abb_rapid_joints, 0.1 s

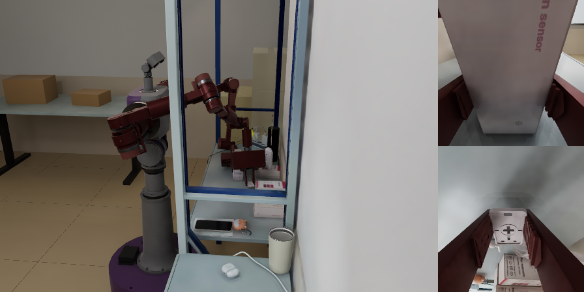R joints 15 113 -34 -63 -67 -79 151, 492 -47 34, 9 -30 -95, 96 29 0, 27. L joints -18 69 85 -115 -81 -73 6, 424 86 45, 14 -99 -8, -99 -14 0, 47. Camera 516 -1775 854, -10 93 -34, 99 10 0
T_ROB_R: MoveAbsJ [14.8,113.2,-34.0,-63.2,-66.7,-78.8,150.6], vmax, fine, tool0;
T_ROB_R: g_MoveTo 27.3;
T_ROB_L: MoveAbsJ [-17.9,68.5,85.3,-115.0,-81.2,-73.0,5.9], vmax, fine, tool0;
T_ROB_L: g_MoveTo 47.3;

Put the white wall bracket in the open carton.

T_ROB_R: MoveAbsJ [13.5,111.2,-30.1,-63.7,-70.4,-81.8,151.1], vmax, fine, tool0;
T_ROB_R: g_MoveTo 22.7;
T_ROB_L: g_MoveTo 44.2;
